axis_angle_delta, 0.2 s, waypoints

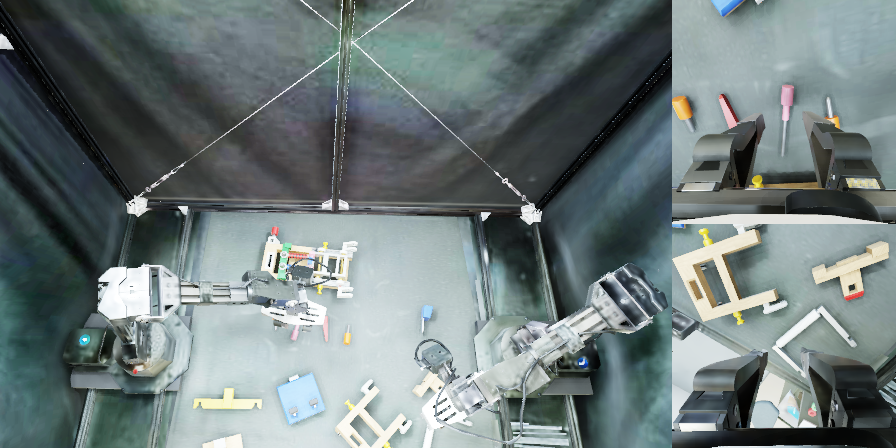R -149 -223 183, -11 17 -98, 46 -87 -20, 28. L 59 100 67, -6 -1 -100, 18 98 -3, 37. Camera -215 28 1236, 44 -2 -90, 1 -100 3

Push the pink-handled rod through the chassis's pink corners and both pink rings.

right position: 0.1 0.1 -0.1; rotation: -0.29 0.93 -0.24 0.1; gripper: 2.9
left position: -0.4 0.2 -1.2; rotation: 0.43 -0.23 -0.88 2.1; gripper: 3.7
